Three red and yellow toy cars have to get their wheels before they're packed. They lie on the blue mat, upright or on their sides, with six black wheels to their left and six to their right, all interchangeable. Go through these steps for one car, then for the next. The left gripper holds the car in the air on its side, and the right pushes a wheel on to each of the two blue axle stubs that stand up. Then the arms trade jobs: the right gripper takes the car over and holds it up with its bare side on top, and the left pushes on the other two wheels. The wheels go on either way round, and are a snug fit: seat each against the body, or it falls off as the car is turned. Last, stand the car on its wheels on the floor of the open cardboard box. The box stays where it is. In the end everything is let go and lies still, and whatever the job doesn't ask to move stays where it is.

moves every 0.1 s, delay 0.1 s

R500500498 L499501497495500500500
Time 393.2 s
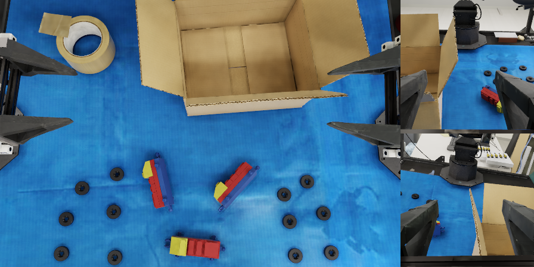C578 R540595283400501501501482598056 L455599284600502499499497400056

R499501496500500499500 L498502495491501500500
R498500491500499498500 L496503487481502499500
R496498487500498497500 L495505481473503499500
R490494465501488490500 L494509475463504500500
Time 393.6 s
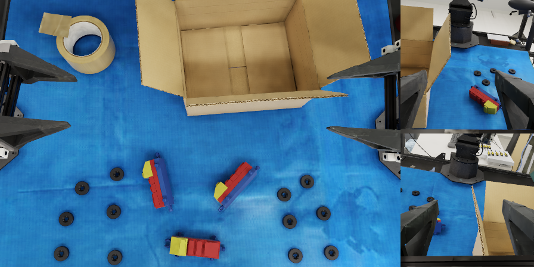C578 R540596281400503501500479598056 L454600281600502498498482402056

R485492445502479484500 L493514473457505502500
R481500437505474477500 L495519473456505503500
R480509436508473472500 L497521475457504504500
R479523448510476468500 L500524476458505505500
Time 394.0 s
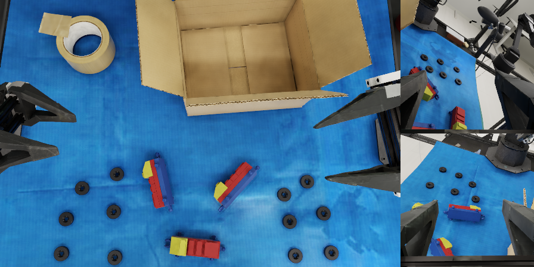C578 R535596263406525477471479593056 L452605272600501491493434426056

R479535458512479466500 L501525477459505505500
R480544473512483464500 L503525481463505505500
R481547482512485463500 L504524481467506504500
R481549492512487463500 L504520485474505503500
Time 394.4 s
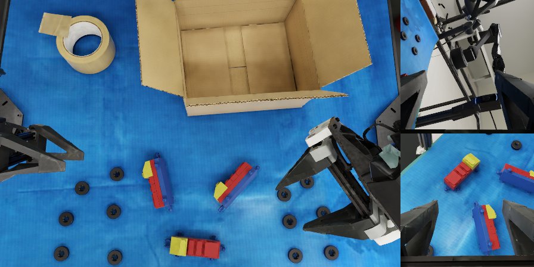C578 R528612248436567462440488579056 L453613264599501485497404473056

R480549499512489463500 L504518488479504503500
R478550508512491463500 L502512490486504502500
R477548513512492463500 L501508493491503501500
R476545518511493466500 L500504496497502500500
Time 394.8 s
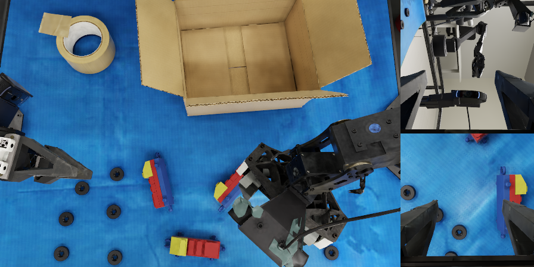C578 R522633247481593468428509569056 L454618261598500481500400500056

R476540522510494469500 L499501498
R477533522507496480500
R478524519504497491500
R483513513
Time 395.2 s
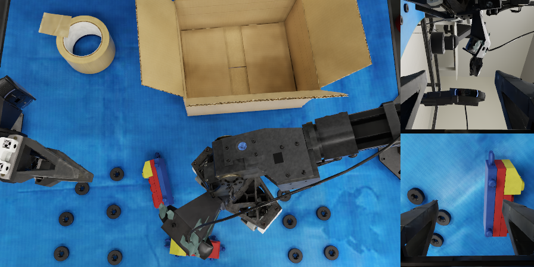C578 R515650253518596479430527566056 L454619260598500481500400502056

R487506511
R491498506
R494492504
R494488503500500503500
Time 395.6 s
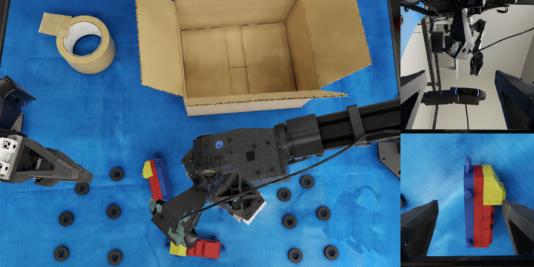C578 R513656255521596481430528565056 L454619260598500480500400502056

R495490504
R495489503500500503500
R495488502499500503500
R496488502499500503500
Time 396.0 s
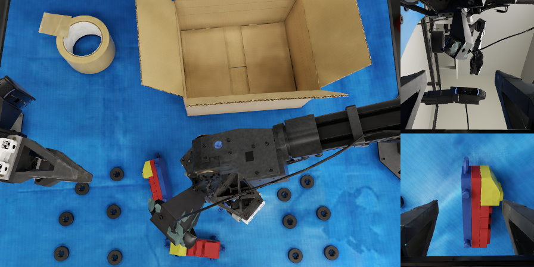C578 R512656255520596481429528565056 L454619260598500480500400501056

R496489503
R496489502499500503500
R496488502499500503500
R497488502
R496488503
R497488502
R497488501
R497489502
R497488502
R497489502
R497488502
R496488502499500503500
R496489502
R497488502
R497488502
R497489502
R496488502
R497488502
R495492503
R494497505500501502500
R496506507500501501500
R499515507500500499500
R501518504
R504516500
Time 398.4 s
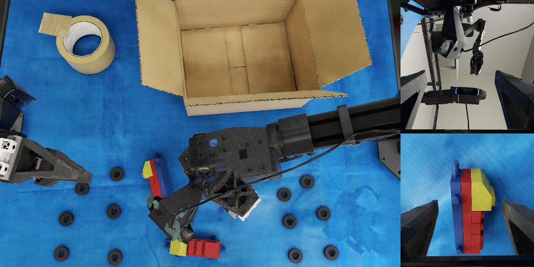C578 R511660257521596481430528566056 L454619260598500480500400501056

R504511499
R503506499
R502500499
R502499499
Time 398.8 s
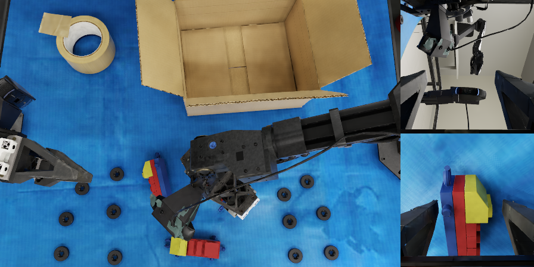C578 R512665257521596481431528566056 L454619260598500480500400501056

R501497499
R501497499
R501497499
R501495499
R501495499
R500495500
R500496500
R501495499
R501495498
R500495499
R501495499
R501496499
R501495499
R500494499
R500495500
R500495499
R500496499
R500495499
R500495499
R500496499
R500496499
R501496498
R500496499
R500495499500499501467
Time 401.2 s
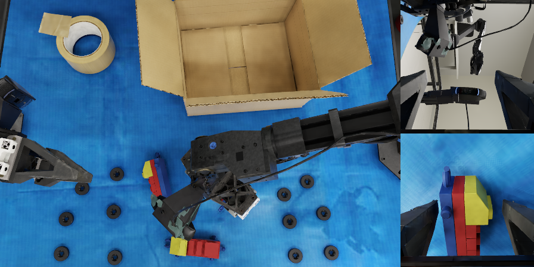C578 R512665257522596481430529566056 L454619260598500480500400501056

R500495499500499501467
R501496499500499500481
R501496499500499500487
R500496498500499501487
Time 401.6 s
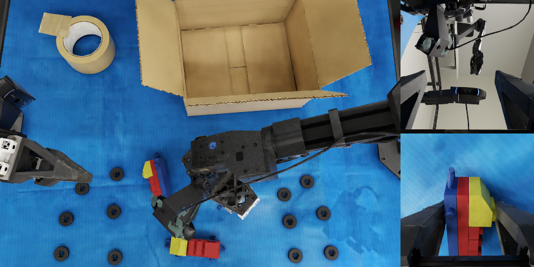C578 R512665257522596481430529566038 L454619260598500480500400501056

R499495498500499502487
R499495499
R500496499
R501495499
R500495500
R500486499
R499477497
R495454493500494505490
R489433489499488510490
R486431484499474515490 L508503499
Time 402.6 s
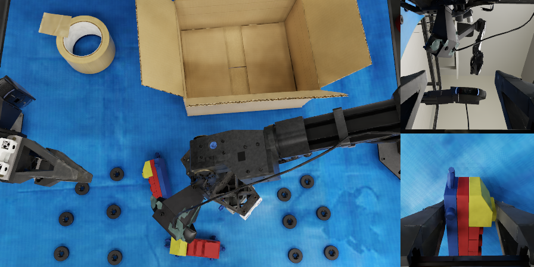C578 R512659256522596482428528563038 L454619260598500480500400501056

R488441481500463518490 L515505497
R488453480501458517490 L534511494
R488458479503457517490 L549515491
R488462479504460515490 L559517490
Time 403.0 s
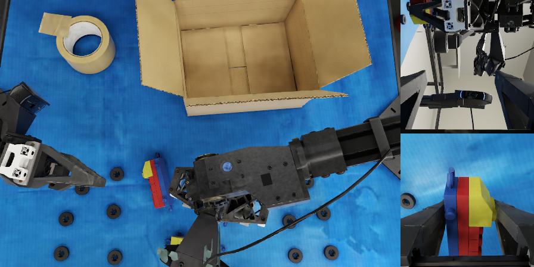C578 R508644250513599489404515524038 L461623258598501480501400501056

R488463480504462513490 L563516488499499498500
R489468484504468511490 L555511490499499497500
R491471487503474509490 L546508492499500497500
R494478491503482507490 L533503496
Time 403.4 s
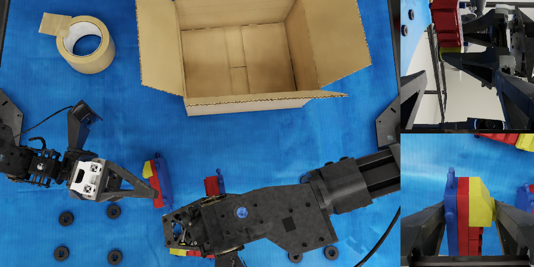C578 R505636243503600497402503479038 L481630254598501480501400501056

R495481493502488505490 L523499498
R496485496501494504490 L512496500
R498489499500498503490 L506496500
R498491500 L503494502
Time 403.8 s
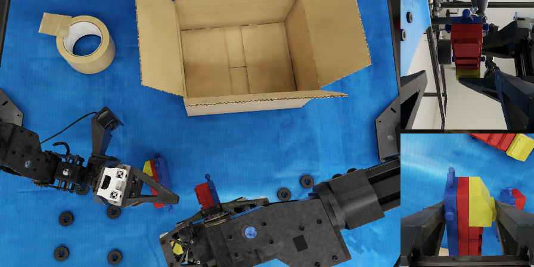C578 R504632241500600500406500465038 L488632252598500479500400500056

R498492500 L502493502
R498492500 L502494503
R499492500 L502494503
R499493499 L501495503
R499492500 L501494503
R499492500 L502493502
R498491500 L502494503
R499491500 L502494503
R499492499 L502494503
R499492501 L502494503
R499492500 L501494503
R499492500 L501493502
R498491500 L501494502
R499491500 L501494503
R499492500 L502494503
R499490500 L502493503
R499491499 L501494502
R499491500 L501494502
R498491499 L501493502
R499491500 L501495502
R499492499 L501494502
R498491500 L501495502
R498491500 L504494500
R500492500 L507494500
R499491500 L515493498499501499500
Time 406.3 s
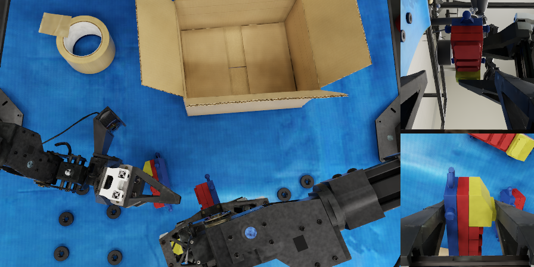C578 R504632241500600500406500465038 L489631252598499479500400501056

R499493501 L520492496499503499500
R499491500 L524495495499503500500
R499491500 L525495495499503499500
R499491500 L523495495
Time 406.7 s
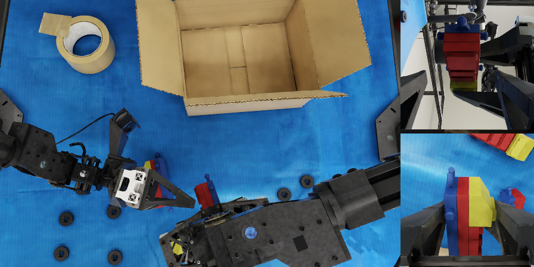C578 R504632241500600500406500465038 L496630250597500476500400502056

R499492500 L520495496
R499491499 L515494497
R499491499 L510494498
R499491500 L506495500
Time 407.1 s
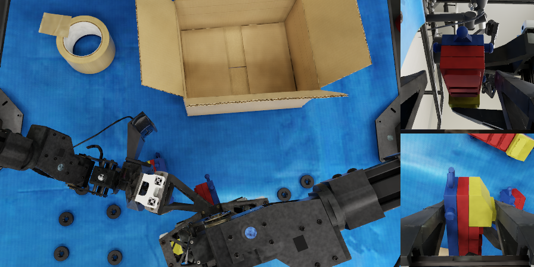C578 R504632241500600500406500465038 L502630248597499475500400502056

R499492501 L504494501
R499492500 L502495501
R499493500 L502494502
R499492500 L501495501
R499492500 L502493502
R499492500 L501494502
R499492500 L501495501
R499493499 L502494502
R499494500 L501494501
R499492499 L501494501
R499492500 L501494501
R499493500 L502495502
R499492500 L502494502
R499492500 L501494502
R499493500 L502495502
R500493499 L501494501
R499493500 L501494501
R499493500 L501495501
R499492500 L502494502
R500492500 L501494501
R500492500 L501494501
R499492499 L501495501
R499493500 L501494501
R499493499 L501495501
R500493500 L501494501499500499464
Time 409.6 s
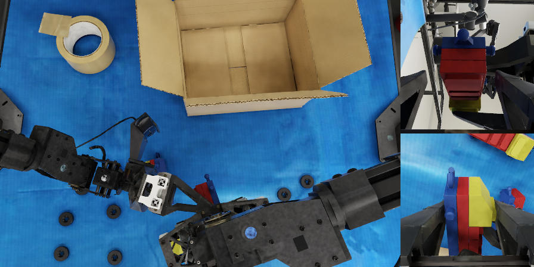C578 R504632241500600500406500465038 L502631248597500475500400502056

R500492499 L501495501499500499464
R499492500 L501494501499499499477
R499492500 L501497501500499500490
R499493500 L500497500500500500490
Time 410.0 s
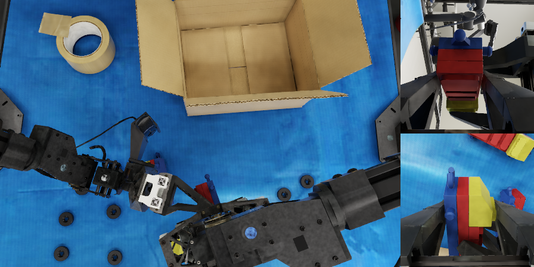C578 R504632241500600500406500465038 L503630248597499475500400503031

R499493501 L501495501500500499490
R499493500 L500497500
R498491501 L501496502
R499493499 L500497502
R499493500 L500497501
R499492501 L500496502
R498493499 L500497501
R499494500 L501496502
R499493500 L501496501
R499492500 L501497502
R498493500 L500497502
R499493500 L500496501
R499492500 L501496501
R498492500 L501496501
R499493500 L500497501
R499493500 L500497501
R499492500 L500497501
R499492500 L501497501
R498493501 L501497502
R499493500 L500497501
R499493500 L501496501
R499493499 L500497502
R499493500 L501496502
R498492500 L500497501
R499493500 L501495501
R499493500 L500498502
R499493500500499502514 L500497501
R498493500500499502512 L500496500
R499493499499500502508 L500497501
R500496500 L501497501
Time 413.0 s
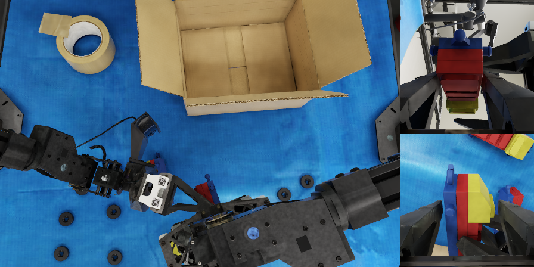C578 R503631241499600500406499465048 L503630248597499475500400503031

R500498499 L500496501
R501498499 L500496501
L501496502
L501496501
R501491499 L500496501
R501484501 L501496501
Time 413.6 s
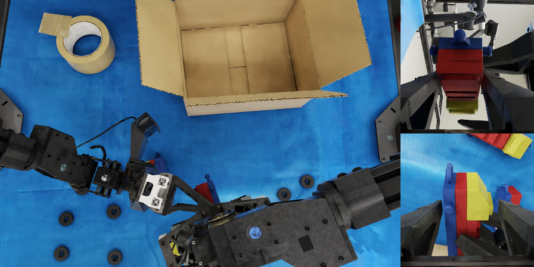C578 R503630241498600500407498465048 L503630248597499475500400503031

R501461500 L500497501
R502446500 L501495501
R525453509499506501500 L500496501
R548467517499510501500 L501495501
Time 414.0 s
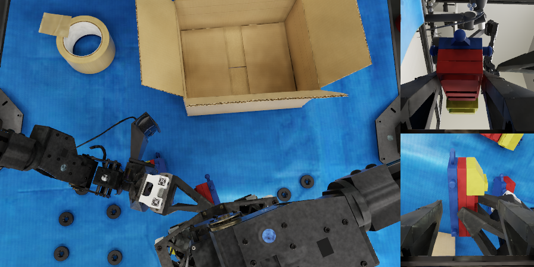C578 R504618242498600499406498465048 L503630248597499475500400503031

R557500520499515500500 L500496501
R557527521500517499500 L500496501
R551553518500518497500 L501497502
R545563517500518497500 L500496501
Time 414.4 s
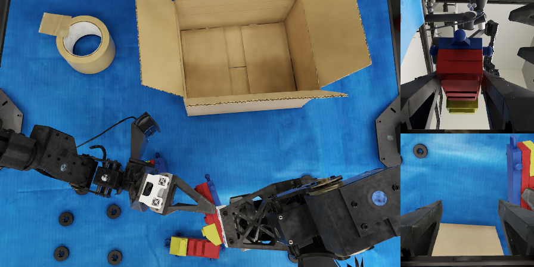C578 R523617248496600499402496483048 L503630248597499475500400503031

R540571514500518497500 L501496501
R537574513500518497500 L500496501
R529572511500517497500 L500496499
R523569509500516497500 L500496500
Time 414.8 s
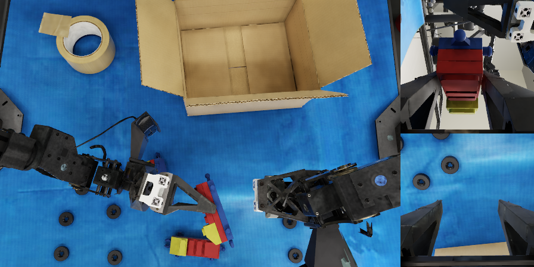C578 R536639253497600499400497505048 L503630248597499475500400503031

R516560506500512497500 L500496500
R511554505501509496500 L500496499
R508542504501505496500 L500496501
R506532504501503496500 L500496501
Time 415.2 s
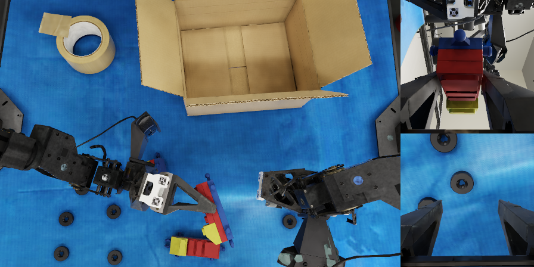C578 R540656255496600499402496517048 L503630248597499475500400503031

R506521504501502496500 L500496500
R507515504501502496500 L500497501
R506511504501502497500 L500496500
R506512505501502496500 L500496499
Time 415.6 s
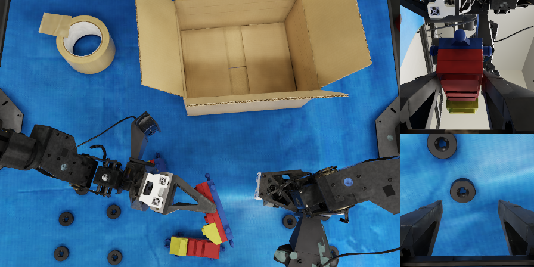C578 R540660255496600499402497518048 L503630248597499475500400503031

R506510504501502496500 L500496500
R505510503501502497500 L500495499
R505509504501501497500 L500496500
R505510504501501496500 L500497499
R506511503502501496500 L500497499
R506510504502501497500 L499497499
R505510504501501497500 L500496499
R505509503501501497500 L500497500
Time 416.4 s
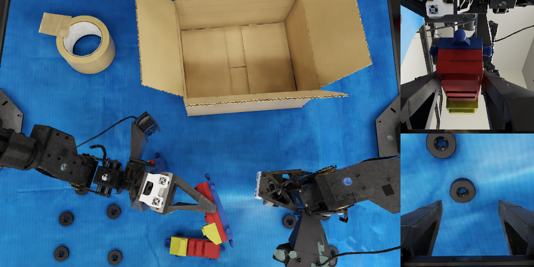C578 R540660255496600499402497519048 L503630248597499475500400503031

R506509503501501497500 L500495500
R507511504501501496500 L500496499
R506510503501501496500 L501496500
R506510503501501496500 L500496500
R506509503501501496500 L500497501
R505509504501501496500 L500496500
R505509503501501497500 L500496500
R505510504502501497500 L500498500
R505509503501501497500 L500496501
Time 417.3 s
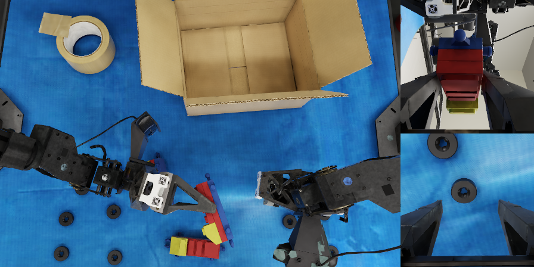C578 R540660255497600499402497519048 L503630249597499475500400503031

R505509503501501497500 L500496500
R505509502501501497500 L500496500
R505508503501501497500 L500496500
R505509503501501497500 L499496499
R506512503501501496500 L501496500
R507515503501501496500 L500496499
R508517503501501496500 L500497501
R508517503502501496500 L500497500
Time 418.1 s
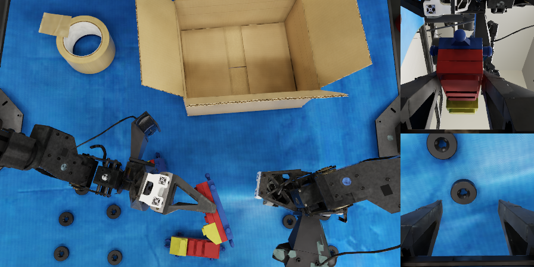C578 R541661255497600499402497519048 L503630249597499475500400503031

R509518502502500496500 L500496500
R509518502501501496500 L500496500
R509518502501500496500 L500496499
R508518502501501497500 L500497500
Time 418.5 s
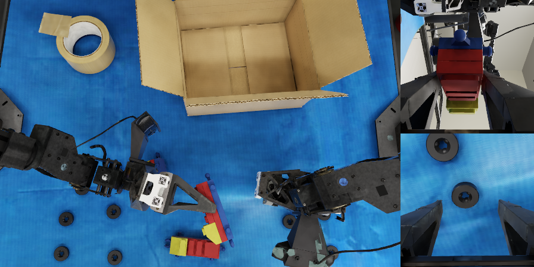C578 R541664255497600499402497519048 L503630249597499475500400503031

R508518502502501496500 L500496500
R508517502502500496500 L500496499
R508517502502500496500 L500496499
R508517502501500497500 L500496500
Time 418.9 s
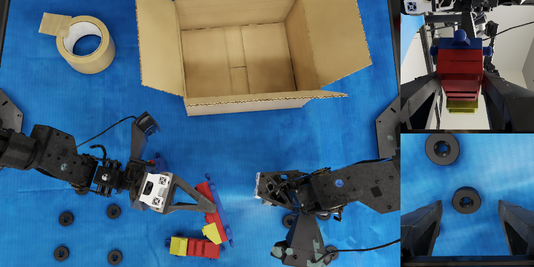C578 R541666255497600499402498519048 L503630249597499475500400503031

R507516502501500497500 L500496499
R509516502502500496500 L500497500
R508515502501501496500 L500497499
R508515502501501496500 L500497500
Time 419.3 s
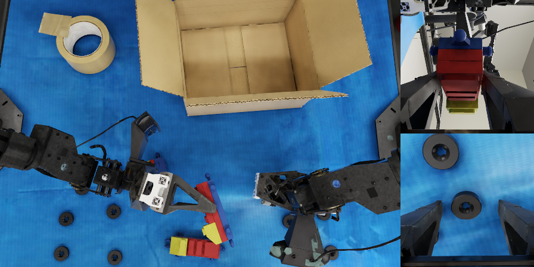C578 R541668255497600499402497519048 L503630249597499475500400503031

R508516503501501496500 L500496500
R500500500500500500500 L500498500
R500500500 L500496499
L500495499
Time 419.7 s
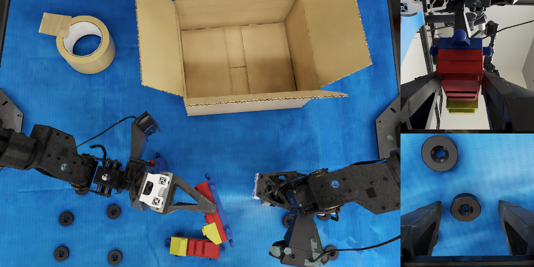C578 R541668255496600499402497519048 L503630249597499475500400503031

R501503501 L500496500
R501503501 L500498500
R501503501 L500497500
R504506502501501496500 L499497500
R507509503502501493500 L500496499
R506509502502501494500 L500496500
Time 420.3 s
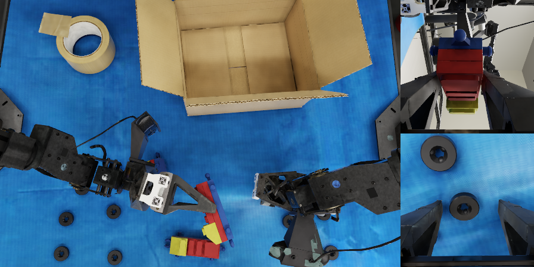C578 R541668255497600499402498519048 L503630249597499475500400503031

R504507502502501496500 L500497500
R504508502 L500497500
R506512503501501497500 L500496500
R507513503501501497500 L501496500
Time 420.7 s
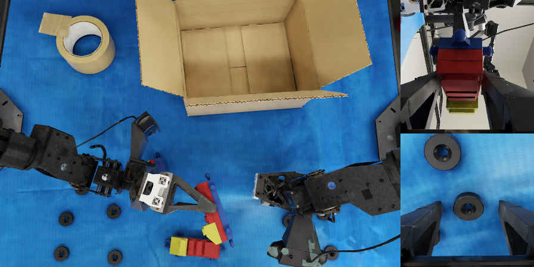C578 R542669255500600500402500519048 L503630249597499475500400503031

R509515503501501497500 L500496500
R509515502501500496500 L500496499
R509515503501500496500 L500496500
R509515503501501496500 L500497499
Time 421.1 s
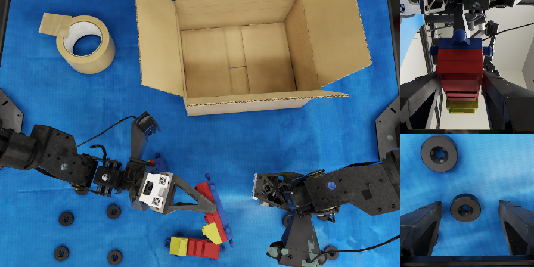C578 R541669255499600500402499519048 L503630249597499475500400503031

R510515503502501496500 L500496499
R510515503502501496500 L500498500
R510515503501501496500 L500496499
R509514503501500496500 L500496500
R510515504502501495500 L500496500
R510515503501501496500 L500496501
R509515504501500496500 L500496500
R509514503501500496500 L500496500
R510515503501501496500 L500495501
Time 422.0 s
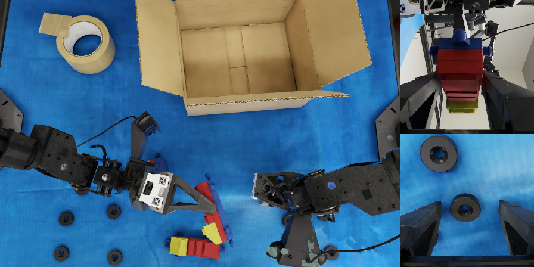C578 R541669255499600500402499520049 L503630249597499475500400503031

R510515502501501496500 L500496500
R510515503502501496500 L500496500
R509515503502500496500 L500496500
R510515503501501496500 L500495500
R509514503501500496500 L499497499
R510515503501501496500 L500498500
R510515503501501496500 L500497500
R509515503501500496500 L500496500
R509515504502501496500 L500497499
R509515503502501496500 L500496501
R510515503501500496500 L500497499
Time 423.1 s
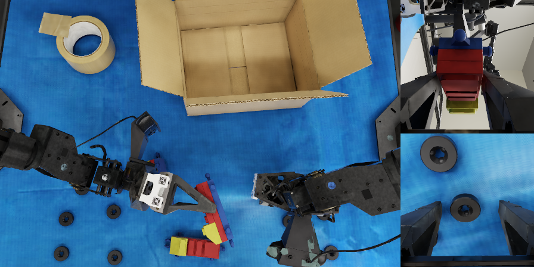C578 R541669255499600500402499520049 L503630249597499475500400503031

R510515503501500496500 L500496500
R509515503501501496500 L500496499
R509515503501500496500 L500497500
R510515503502501495500 L500497500
R507510502501501497468 L500496499
R505505502501500498468 L500496499
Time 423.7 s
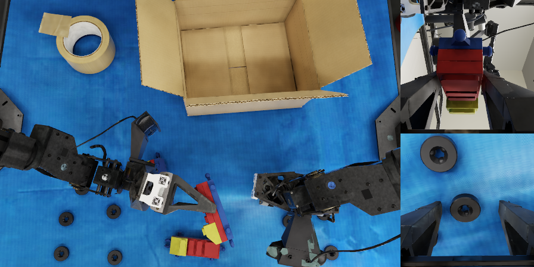C578 R541669255499600500402499520043 L503630249597499475500400503031

R500500500500500500500 L500495499
R500500500500500500511 L500496499
R500500500500500500511 L500496500
R500500500500500500508 L499497500
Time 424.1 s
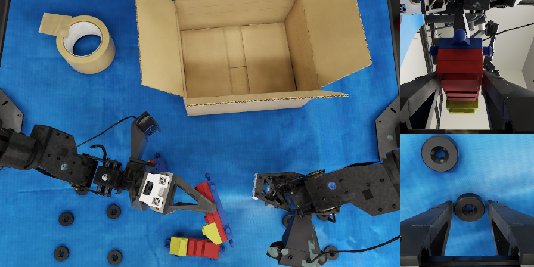C578 R541668255499600500402499520032 L503630249597499475500400503031

L500498500
R501502501 L500496500
L500498500
L500498500
L500498500
L500498500
R500501499500500500480 L497497503500497500490
R501501501500500499480 L494496504501495501490
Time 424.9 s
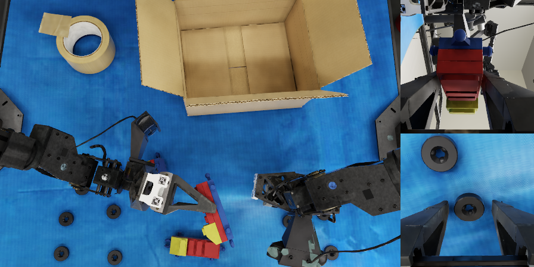C578 R541668255499600500402499520032 L503630249597499476500400503031

R501501500500500499489 L492496505502494501490
R501501500500500499491 L490500502501495502490
R501494500500501500491 L492502500501498502490
R500487500500502500490 L495502498
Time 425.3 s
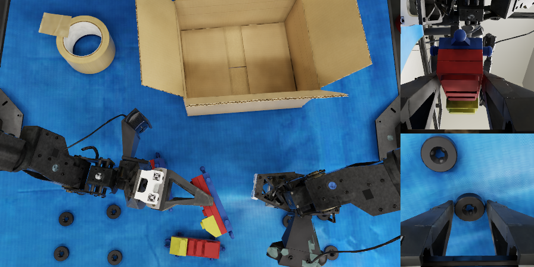C578 R541668255499600500402499519027 L501628251598500483500400502031

R499469500500511500490 L497502498
R498455500500520500490 L497503498
R493441498500531500490 L497503499
R488434496500537500490 L498501499
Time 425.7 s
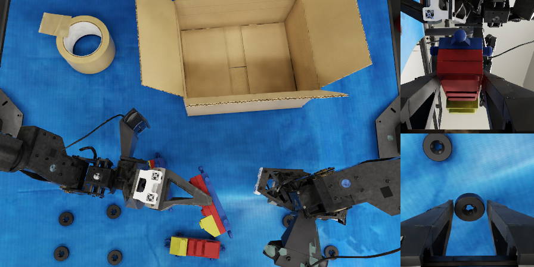C578 R540657255499600500407499536027 L501628251599500483501400502031

R478433492499540501490 L497503499
R470435489499540501490 L497502498
R461442485499540501490 L498501499
R456450482499540500490 L497502498
